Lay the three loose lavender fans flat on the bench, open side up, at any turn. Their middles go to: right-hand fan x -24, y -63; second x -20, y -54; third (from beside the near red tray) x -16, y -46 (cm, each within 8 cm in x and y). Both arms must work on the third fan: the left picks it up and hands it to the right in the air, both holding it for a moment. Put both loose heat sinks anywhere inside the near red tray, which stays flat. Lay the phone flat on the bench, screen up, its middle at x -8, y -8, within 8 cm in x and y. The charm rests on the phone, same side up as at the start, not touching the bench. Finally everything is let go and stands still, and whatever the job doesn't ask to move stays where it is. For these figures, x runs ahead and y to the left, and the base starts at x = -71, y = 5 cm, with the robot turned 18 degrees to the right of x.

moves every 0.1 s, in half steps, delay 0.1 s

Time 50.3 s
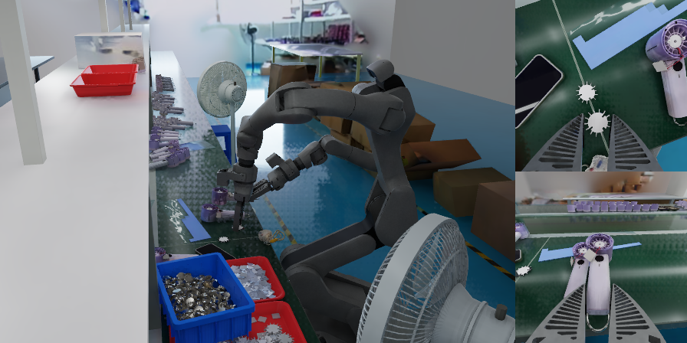C520 R487690685416553490487499599042e638655694 L485695628484599500515503599043e530556568 E500533

R453504575500508500500 L515498424500508500500
R439504593500510500500 L521496404500510500500
R429500607500512502500 L523496388500508500500
R425500609498510502500 L523496386502508500500
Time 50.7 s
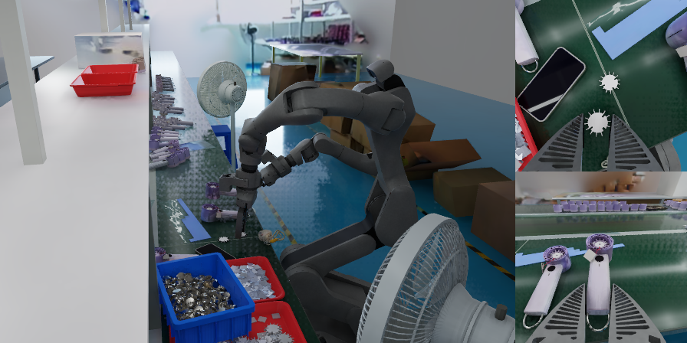C520 R476691704415553496494499600042e627659696 L489695610484599500521504598043e535554556 E500533

R425500613500510500500 L523494382502510500500
R423498613500512500500 L525494382502510500500
R423498613500512502500 L523494392502508500500
R423498613500510502500 L523496402502506500500
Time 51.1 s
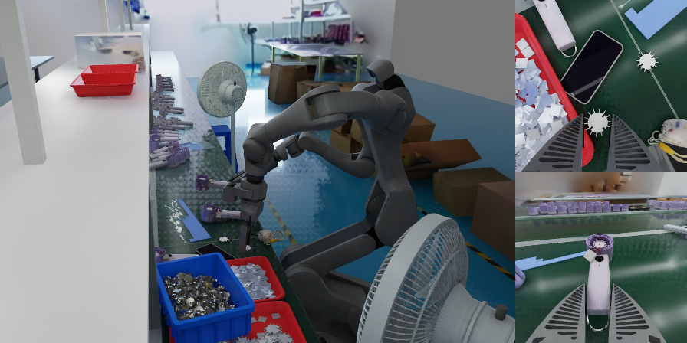C520 R462692728416554503503499600042e609663702 L494695586483599502529503596043e546554540 E500533

R421496615500510502500 L519496420502504500500e555522441
R421492617500512502500 L517498436502504498500e547524453
R421492617500512502500 L514510460
R421492617500512502500 L510520474
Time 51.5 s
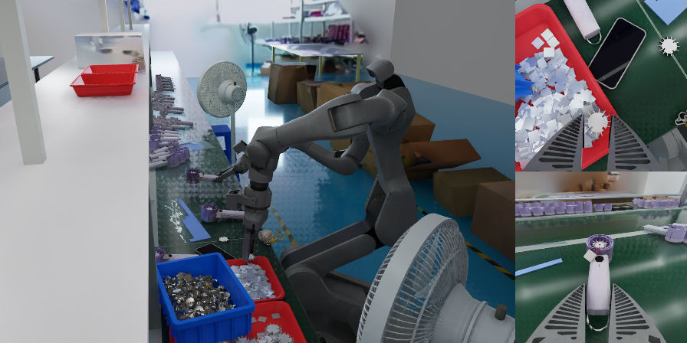C520 R448693751416554510511499599042e592661710 L496695573484599503532503595043e555557531 E500533

R421492621500512502500 L504522490
R421490621502512502500 L504522494
R421488623502512502500 L502514498
R421488625502512502500 L502508498
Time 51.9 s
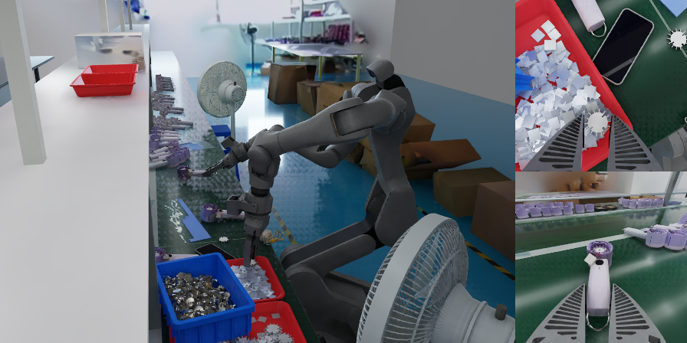C520 R433694774417554516519499598042e574655718 L497698572484599503532502595043e555559530 E500533

R427488621502512502500 L500504498
R431488613500510502500
R443496589500508502500
R453502575502508502500
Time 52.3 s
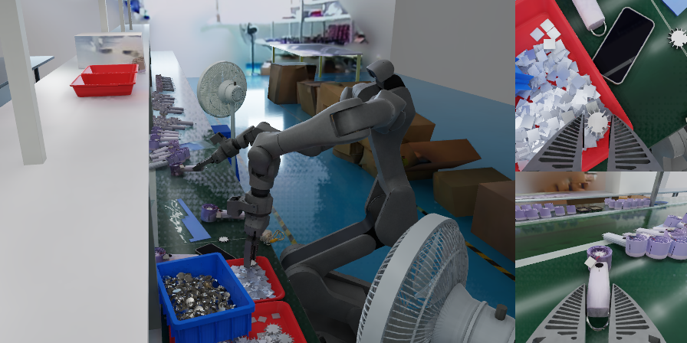C520 R421695795419554522526500597041e558645725 L497698572484599503532502595043e555559530 E500533

R472520542
R488532522
R498534510
R502528506
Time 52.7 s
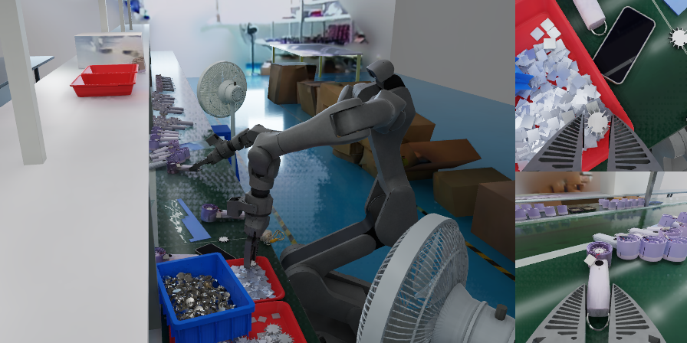C520 R417700800419553524528499596041e551638727 L497698571484599503532502595043e555559530 E500533

R502514504
R502506504
R500502504
hold
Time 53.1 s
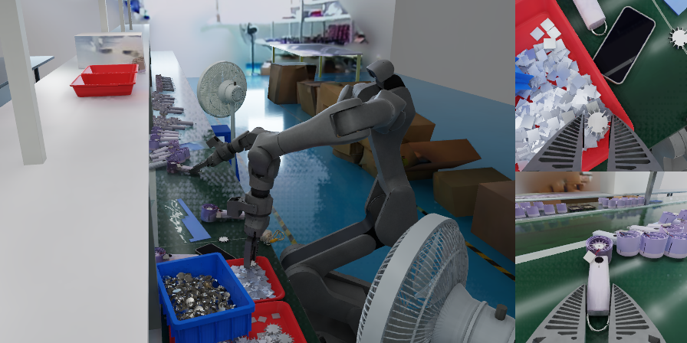C520 R417702800419553524528499596041e551638727 L497698571484599503532502595043e555559530 E500533

hold
R502502504
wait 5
R500502500500500500518 L500500500500500500514
R500502500500500500518 L500500500500500500512
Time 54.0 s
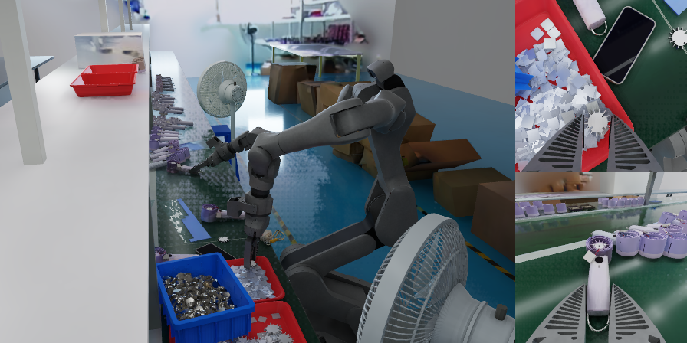C520 R417702801419553524528499596046e551638727 L497698571484599503532502595046e555559530 E500533

R500500498500500500512 L500500500500500500508
hold
hold
R502504498
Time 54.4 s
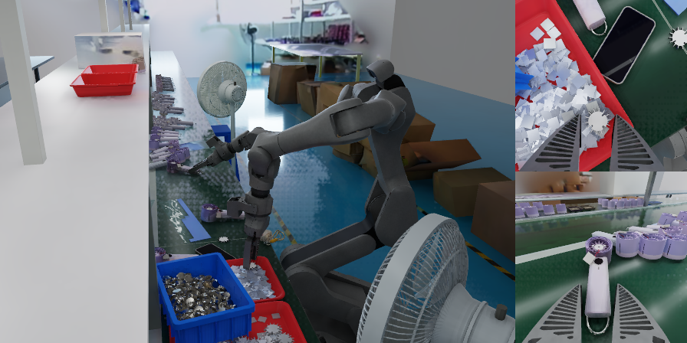C520 R417701801419553524528499596057e551638727 L497698571484599503532502595053e555559530 E500533

R502504498
R514484494 L498480504
R526462492 L496460508
R540448484 L486466532500510500500
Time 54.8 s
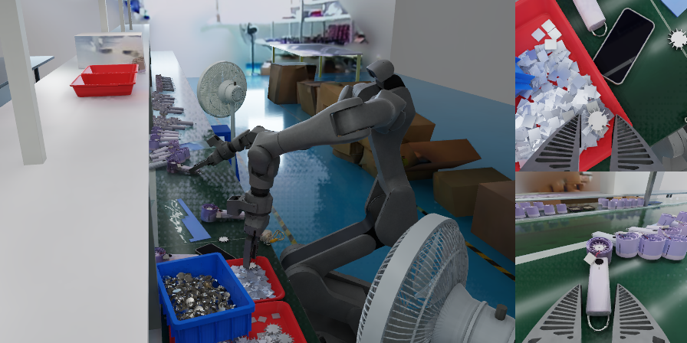C520 R419697800419553524528499596057e555641727 L497695572484599503531502595053e554558532 E500533

R548444475 L473482556500518502500
R551464445498496500500 L463504584500526500500
R549484423498492500500 L453516603498530500500
R549504399500490498500 L451522615498532500500e417520585
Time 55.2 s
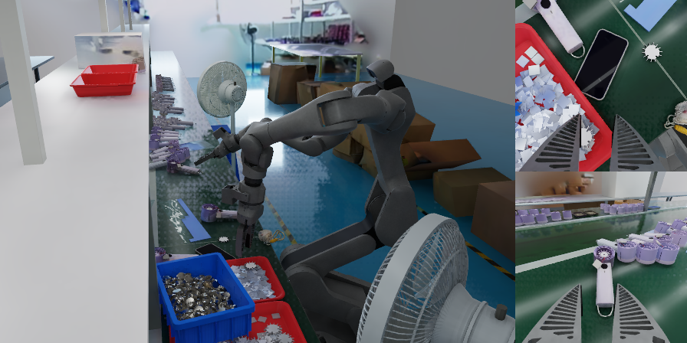C520 R429688788418552522524499597057e567651723 L487694590483598506548503588053e543556543 E500533

R551508387500490498500 L451524621500534498500e423530589
R551512375498488500500 L463534616498534496505
R553510373498488500500 L463530614498534498505
R553512375498488498500 L467522602498528498500
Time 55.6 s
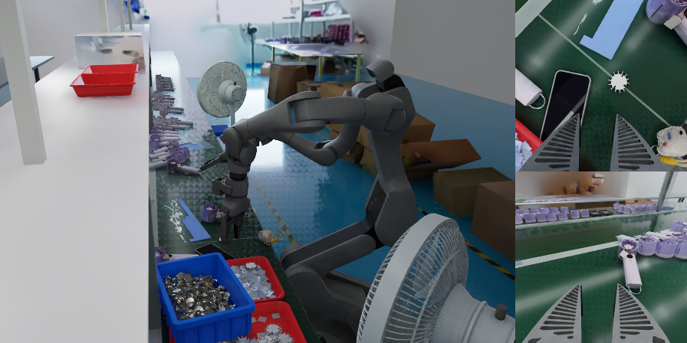C520 R438688768416552516518498598057e579658716 L478697610485598510565503576057e532560559 E500533

R553510375498490498500 L471518588498524498500
R553508377498490500500 L479514564500518498500
R553508377498488500500 L487510546500512498500
R553508381500488498500 L494506522
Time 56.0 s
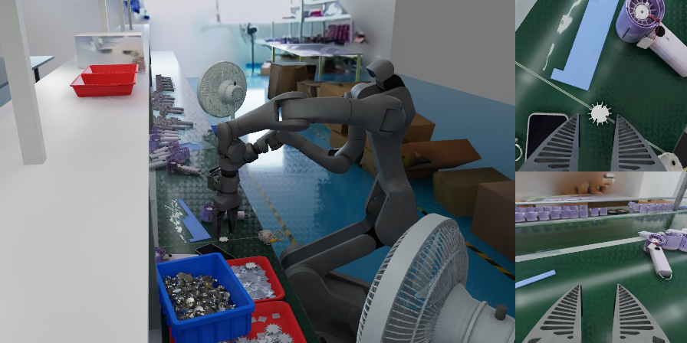C520 R447689742415552509510499600057e592662707 L472700623487598511574502567057e526562572 E500533

R553508383500490498500 L500502510
R553506383500490500500
R553506385500490500500
R553506385498490500500
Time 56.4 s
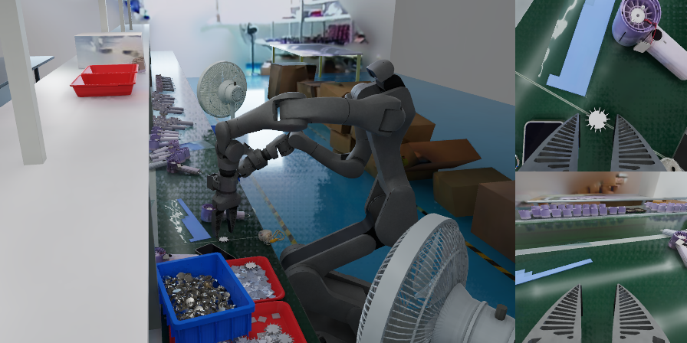C520 R457690718415553502502498600057e606663699 L472700624487599511575502566057e526563575 E500533

R551504385498490500500
R551504387500490500500
R549502387500490500500
R547502391500490500500
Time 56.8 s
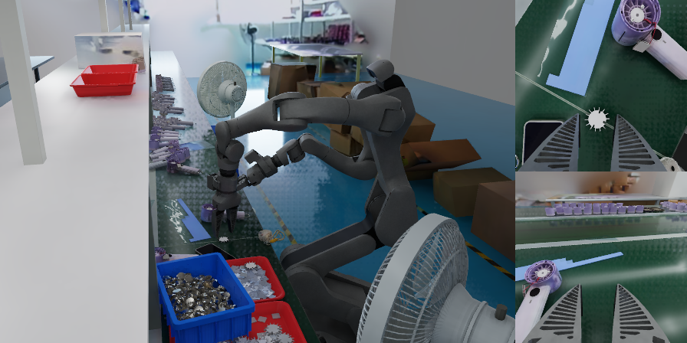C520 R468691693415553496494499600057e618661693 L472700624487599511575502566057e526563575 E500533

R545500397500492500500
R539500414500492500500
R533498426500494500500
R523498448500496502500
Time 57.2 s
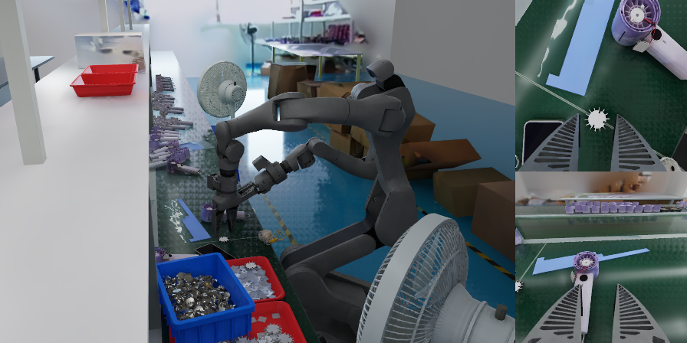C520 R476691674416554491488498599057e626659689 L472700624487599511575502566057e526563575 E500533

R514498462 Le500490508
R506498482 Le500490508
R502500494 L494494506
hold
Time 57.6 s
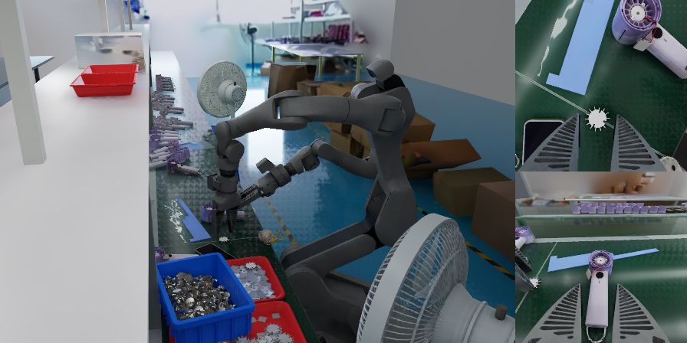C520 R478691669416553490487499599057e629658688 L472700624487599511575502566057e526562576 E500533

hold
hold
hold
hold
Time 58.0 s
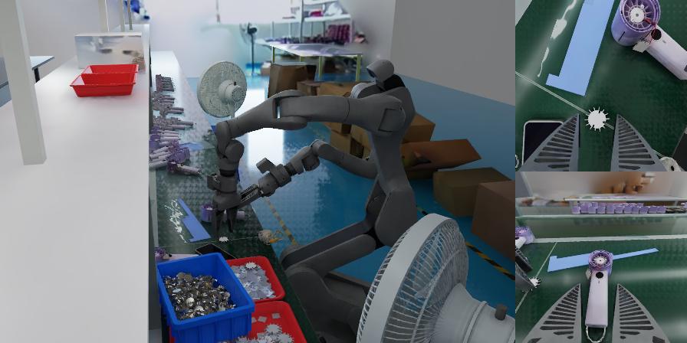C520 R478691669416553490487499599057e630658688 L472700624487599511575502566057e526562576 E500533

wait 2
L500504498
L500510498
L500512498
L502512498
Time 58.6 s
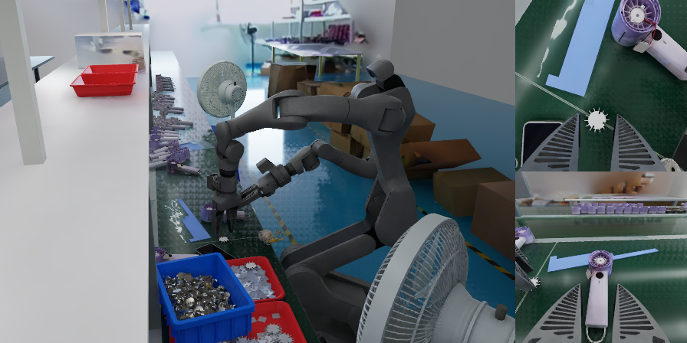C520 R478691669416553490487499599057e630657688 L472701624487599511575502567057e526563576 E500533

L500512498
L500514498
L500516496
L498514496
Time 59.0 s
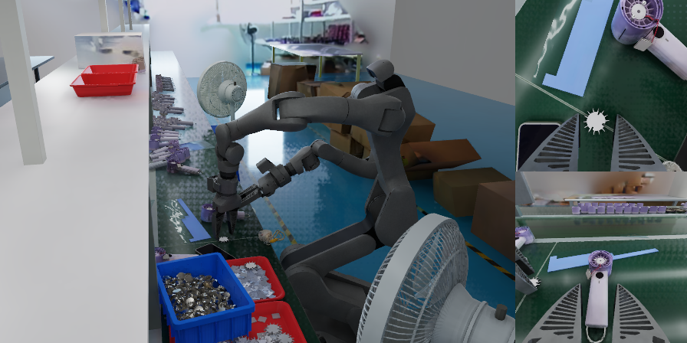C520 R478691669416553490487499599057e630657688 L472703625487599512575502566057e525564577 E500533

L498510496
L500510498
L500510496
L500510496
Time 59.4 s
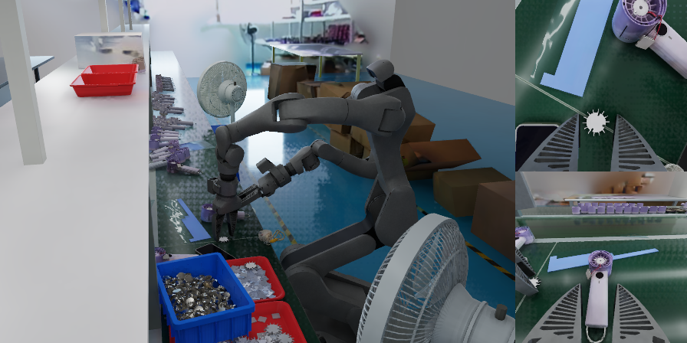C520 R478691669416553490487499599057e630657688 L472705624487599511575502566057e525565577 E500533

L500508496
L500508496
L500508494
L500508494
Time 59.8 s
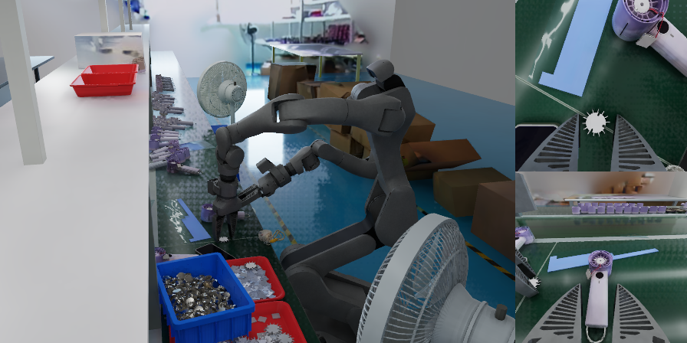C520 R478691669416553490487499599057e630657688 L472705625487599512575502567057e525565577 E500533

L500500500
hold
L500498500
L502498498
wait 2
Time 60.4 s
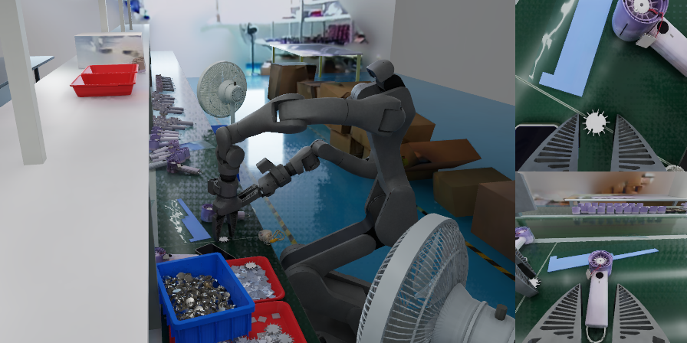C520 R478691669416553490487499599057e629657687 L473705624487599511575502566057e525565577 E500533

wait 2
R488518498500504498500
R478536496500510498500
R470540494498508500500
R470540496
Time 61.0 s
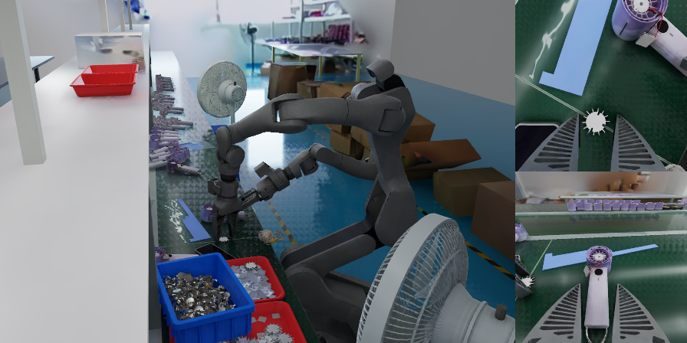C520 R475697668416554493491499600057e628657685 L473705624487599511575502566057e525565577 E500533

R478532500
R486522498
R492510500500500500495 L500500500502500500495
R494500500500500500495 L500500500502500500495
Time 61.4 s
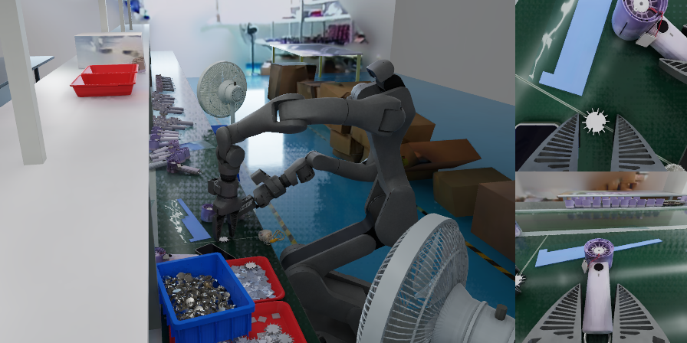C520 R473702668416554494492499600055e627658684 L473705624487599511575502566055e525565577 E500533

R496496500500500502489 L498500502500500500489
R498498500500500500489 L498500502500500500489
R498500500500500500489 L498500500500500500489
R500502500500500500489 L500502500500500500489
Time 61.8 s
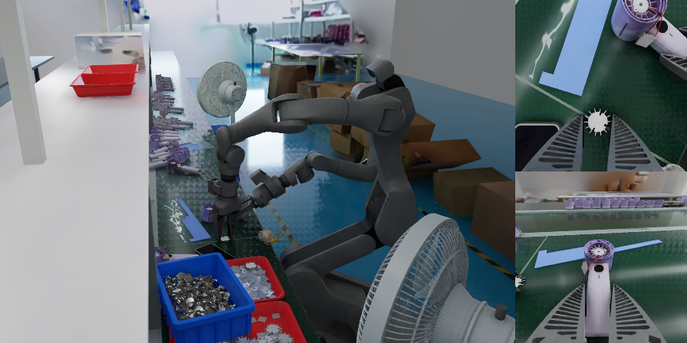C520 R472702668416553494492499600042e627658684 L473705624487599512575502566043e525565576 E500533

R500502500500500500495 L498502500500500500495
R500502500500500500495 L498500500500500500495
R500484500500500500495 L500486500500500500495
R500468500500500500505 L502472500500500500505
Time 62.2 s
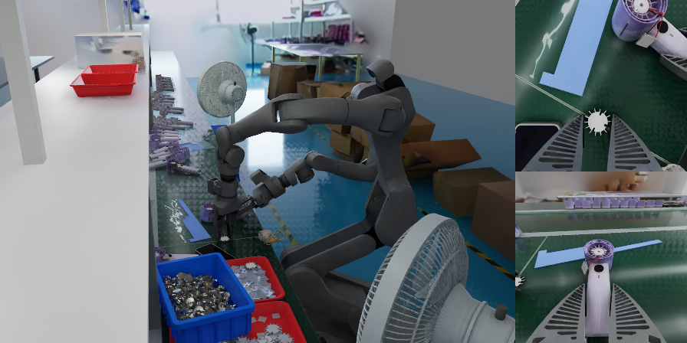C520 R472702668416554494492499600042e626658684 L472704624487599512575502566043e525564576 E500533

R496450500 L500460500
R494440502 L500456498
R494448502 L500462500
R494458502 L500470500
